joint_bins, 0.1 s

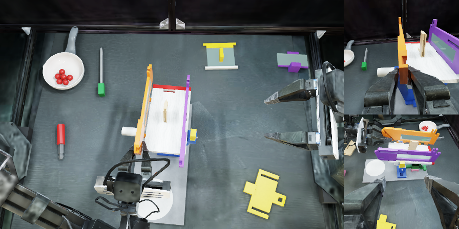R joints -10 -55 48 5 35 -6, 29 -192 307, 8 87 -48, 100 -9 0, 58. L joints -28 32 4 68 104 -131, 5 60 175, 99 -6 -16, -6 -100 1, 10. Camera -173 -23 868, 35 2 -94, 2 -100 -1

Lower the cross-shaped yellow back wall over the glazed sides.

128 128 128 128 128 128 255 128 128 128 128 128 128 0
